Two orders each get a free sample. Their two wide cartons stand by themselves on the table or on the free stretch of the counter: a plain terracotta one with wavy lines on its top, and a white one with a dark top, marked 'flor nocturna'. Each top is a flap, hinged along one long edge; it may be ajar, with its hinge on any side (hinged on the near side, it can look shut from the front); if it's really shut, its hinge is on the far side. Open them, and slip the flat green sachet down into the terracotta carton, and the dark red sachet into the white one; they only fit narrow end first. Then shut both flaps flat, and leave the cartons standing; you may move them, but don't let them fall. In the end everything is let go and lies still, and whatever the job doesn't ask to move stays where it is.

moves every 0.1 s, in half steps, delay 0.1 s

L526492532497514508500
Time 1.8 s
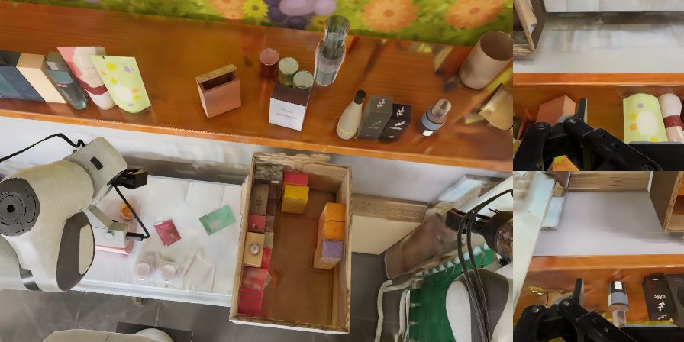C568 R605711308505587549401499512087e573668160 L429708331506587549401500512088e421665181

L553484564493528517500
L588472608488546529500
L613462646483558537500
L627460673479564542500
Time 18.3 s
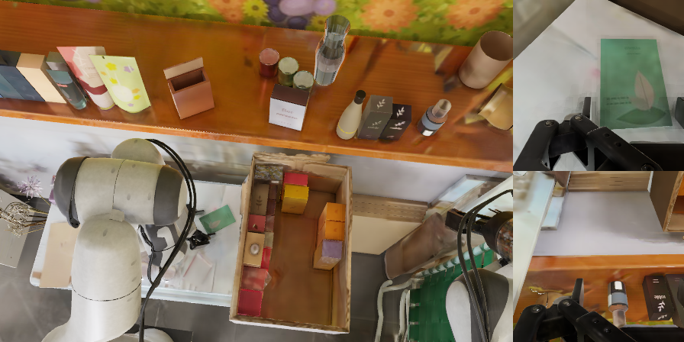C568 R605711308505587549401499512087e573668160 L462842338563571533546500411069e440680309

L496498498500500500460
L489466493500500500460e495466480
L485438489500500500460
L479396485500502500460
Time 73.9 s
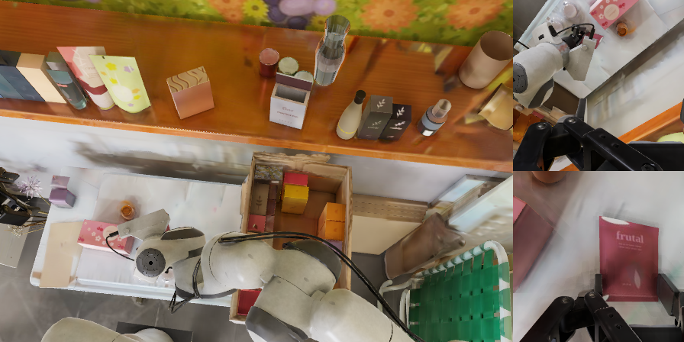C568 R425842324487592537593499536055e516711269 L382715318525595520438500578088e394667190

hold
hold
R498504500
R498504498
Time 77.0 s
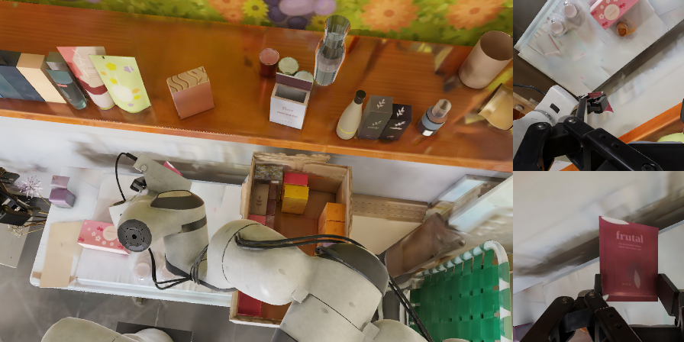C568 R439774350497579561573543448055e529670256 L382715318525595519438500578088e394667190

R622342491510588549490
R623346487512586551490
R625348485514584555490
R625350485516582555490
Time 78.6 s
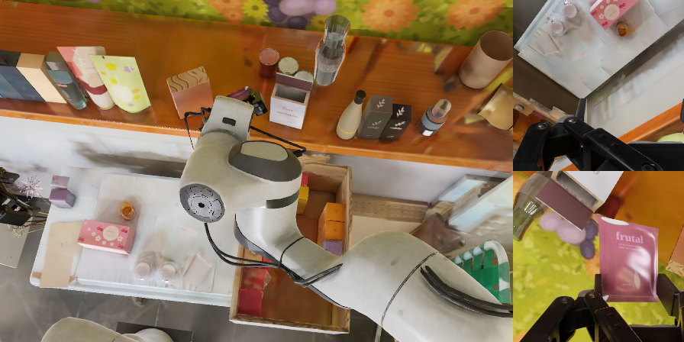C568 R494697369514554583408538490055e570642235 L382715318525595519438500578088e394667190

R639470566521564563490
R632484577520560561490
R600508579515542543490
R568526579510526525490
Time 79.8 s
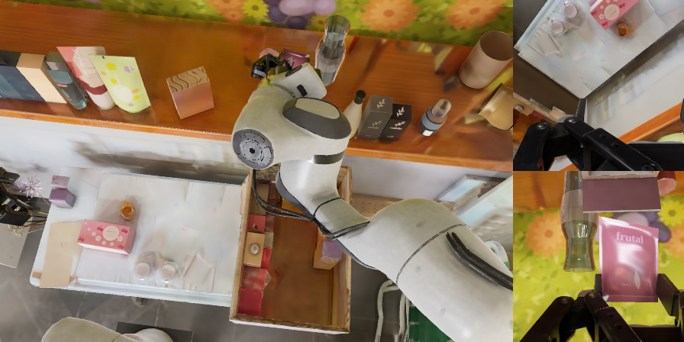C568 R518696389525550583404498529055e570643240 L382715318525595519438500578088e394667190

R502502496
R502502496
R502502496
R502502496
R504502496
R504502496
R504502496
R504502496
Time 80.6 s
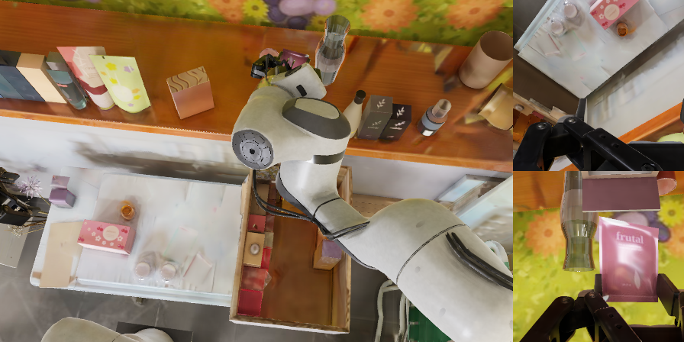C568 R518696389524550583404499529055e570643240 L382715318525595519438500578088e394667190

R504502496
R504502496
R504502496
R504502496
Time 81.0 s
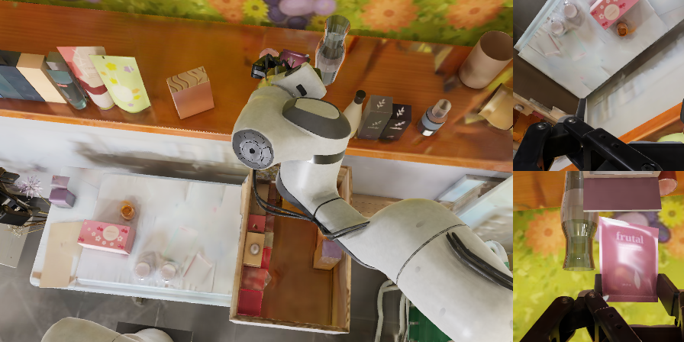C568 R518696389525550583404500528055e570643240 L382715318525595519438500578088e394667190

R502502496
R502500496
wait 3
R501520490
R503542482
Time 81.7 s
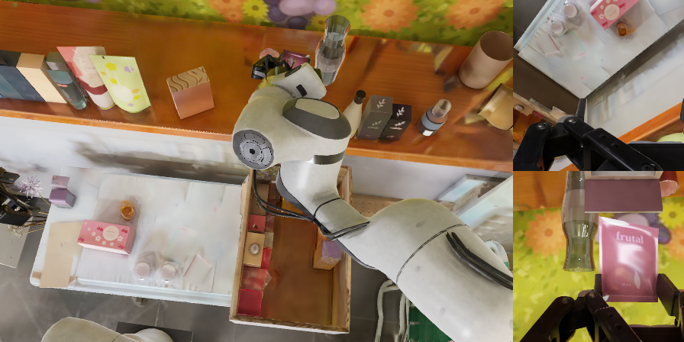C568 R519698388525551583404501528055e570643240 L382715318525595519438500578088e394667190

R503564484
R501574488
R500556494
R496534500
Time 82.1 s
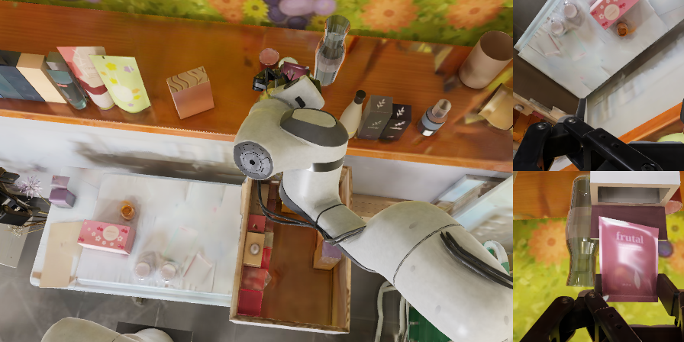C568 R520706386525551582404503528055e570643240 L382715318525595519438500578088e394667190

R494514506504502506490
R493504509504502506490
R493502509504502506490
R495502508504502504490
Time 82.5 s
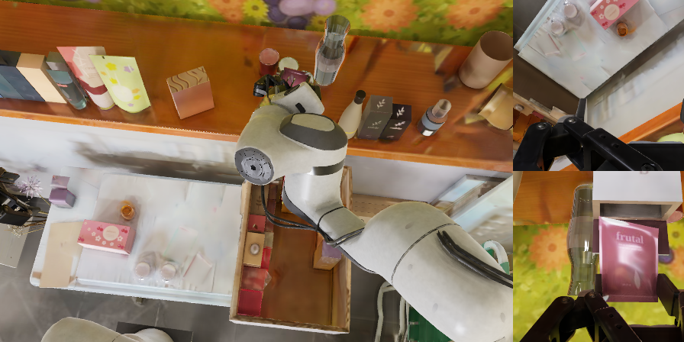C568 R520707385525551582404503528055e570643240 L382715318525595519438500578088e394667190

R495502508504502504490
R495502508504502504490
R495502508504502504490
R495502510504502504490
R495502508
R495502508
R497500508
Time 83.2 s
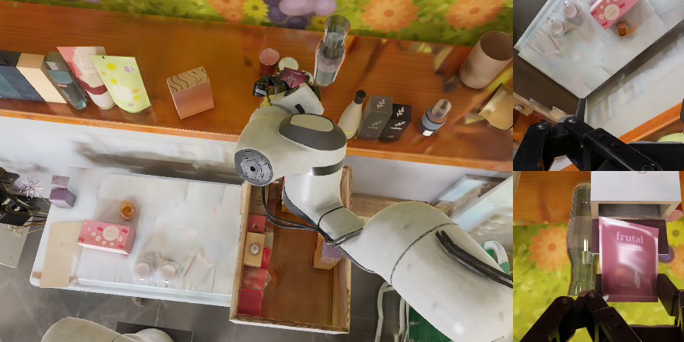C568 R519708385526551582404502529055e570643240 L382715318525595519438500578088e394667190

R497500508
R497500508
R495500508
R494500506
R494500506
R494500506
R497500508
R497500508
R497500508
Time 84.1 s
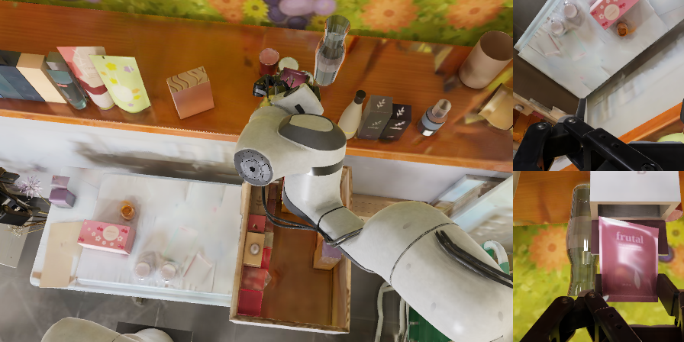C568 R519708385526551582404501529055e570643240 L382715318525595519438500578088e394667190

R494498506
R494498506
R496498506
R496498506
R497500510
R495502514
R495500514
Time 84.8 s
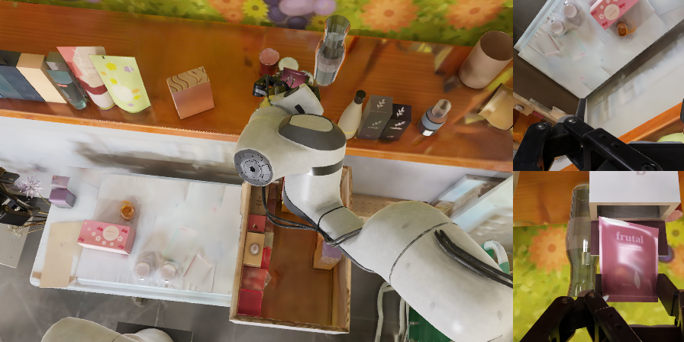C568 R519708386525551582404501529055e569643241 L382715318525595519438500578088e394667190

R495498514
R495512510
R495524508
R496546506
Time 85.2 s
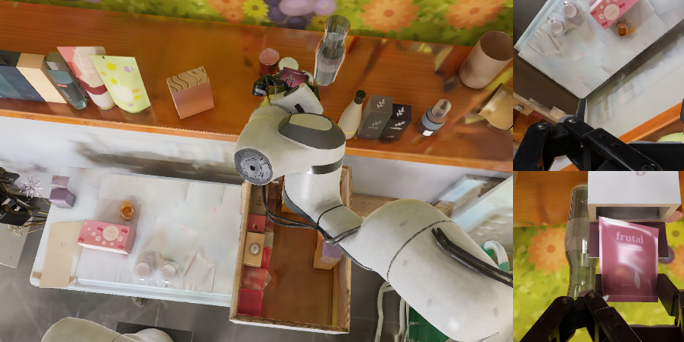C568 R519710387525550583404501529055e568644242 L382715318525595520438500578088e394667190

R496564504
R498576500
R498580496
R498556496
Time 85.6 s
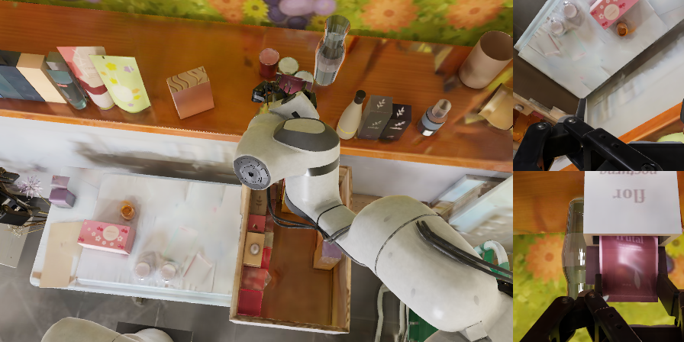C568 R519719387526550583404501529055e566645244 L382715318525595520438500578088e394667190

R498532498
R498510498500500502516
R500500498500500502516
R500496498500500502516
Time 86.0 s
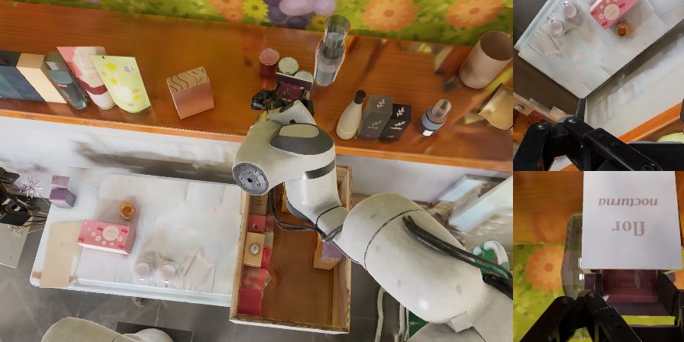C568 R518724387526550583404501529060e564645246 L382715318525595520438500578088e394667190

R500496498500500502509
hold
hold
hold
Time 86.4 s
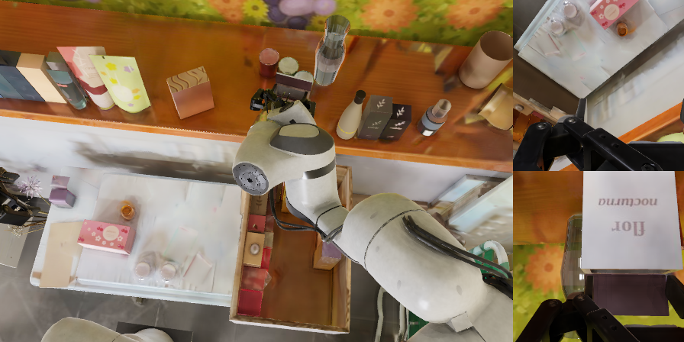C568 R518724387525550583404501529070e564645245 L382715318525595520438500578088e394667190

hold
hold
R502496498
hold
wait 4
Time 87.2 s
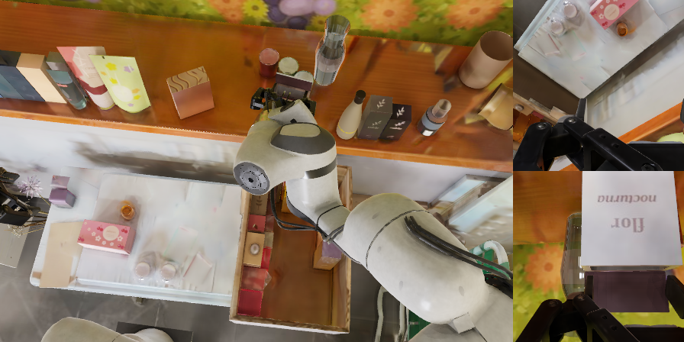C568 R518723387525550583404500529070e564645245 L382715318525595520438500578088e394667190

hold
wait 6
R500478500484500505500
R500458500467500510500
R502432500449500514492
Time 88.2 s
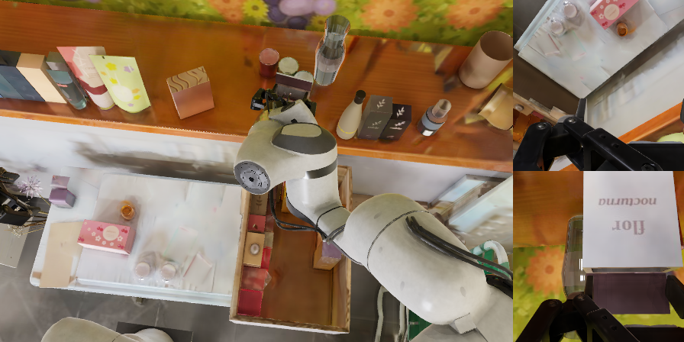C568 R519722385524559577405499531069e566645244 L382715318525595520438500578088e394667190

R498430506459496511492
R496418506451496512494
R504446524454498507486
R505462546458498505486
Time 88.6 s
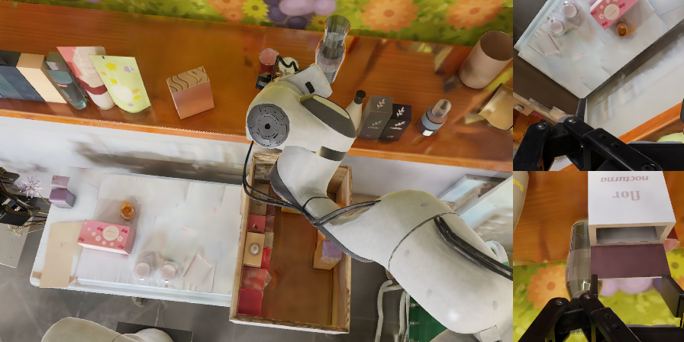C568 R520711386518575564405498530059e568644244 L382715318525595520438500578088e394667190

R507492570472496502478
R506524584484498497487
R499560564490498495489
R487580541492498495500
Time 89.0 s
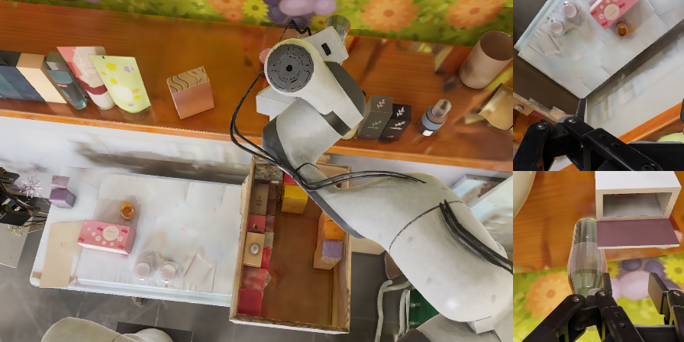C568 R525709394517581557405498530036e566646248 L382715318525595520438500578088e394667190

R474568508494498496500
R469544484
R470524468
R473514456
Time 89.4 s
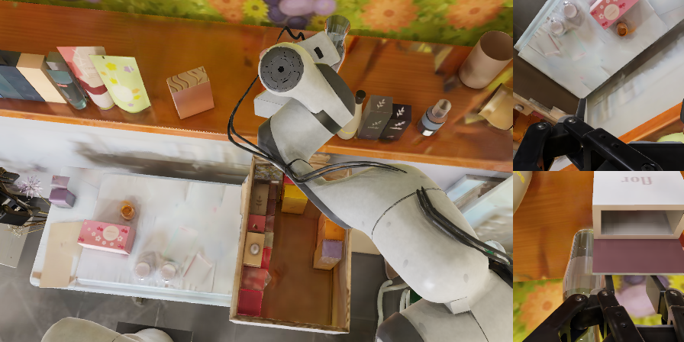C568 R522717394517582555404501529036e563648251 L382715318525595520438500578088e394667190

R476516450
R480522445
R484532451
R487540459
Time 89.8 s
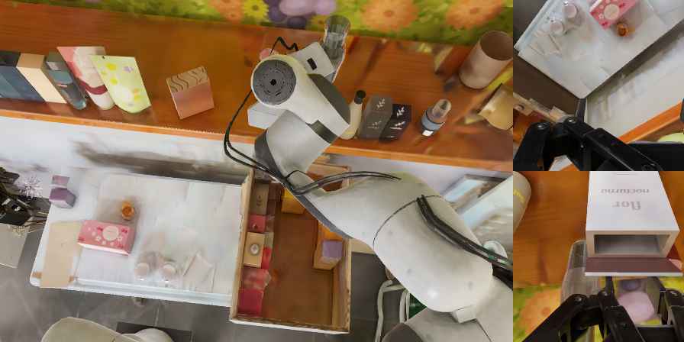C568 R519720387517582555404501529036e564646249 L382715318525595520438500578088e394667190

R490548471
R493552480
R495540488
R495526492
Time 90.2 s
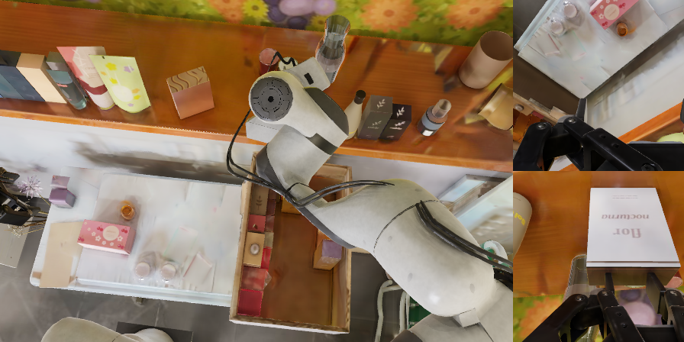C568 R519724385517582555404501528036e565646248 L382715318525595520438500578088e394667190

R496522494
R496522494
R496522494
R496522494
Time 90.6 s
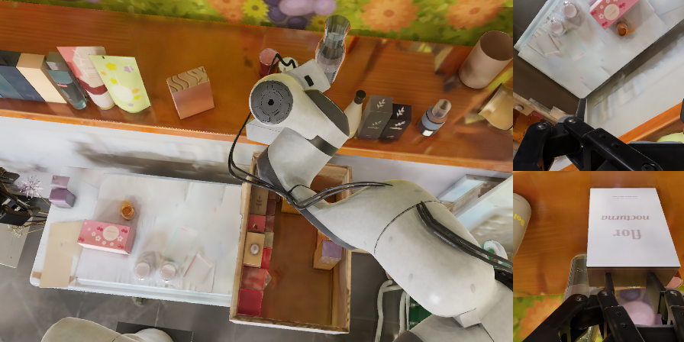C568 R519724385517581556404500528036e566645247 L382715318525595520438500578088e394667190

R496522494
R496522494
R496522494
R496522494
R496522494
R496522494
R496494494
R496466494
R511432479498496500505
R528400464498490500505
R561396431496478498516
R591408401494470498513
